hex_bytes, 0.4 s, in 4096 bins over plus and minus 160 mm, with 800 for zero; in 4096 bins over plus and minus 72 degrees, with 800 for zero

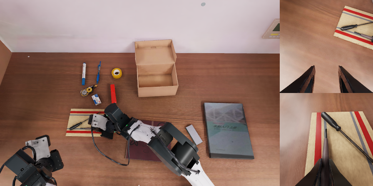R -225 902 283, -82 57 6, 7 0 100, 11. L -353 788 147, -19 82 54, 94 0 34, 36. Camera 921, -2 89 46, 100 2 0

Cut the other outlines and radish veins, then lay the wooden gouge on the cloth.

8EE8397AB7EA8257ED9D17F581C7FC7EC7F88029D1
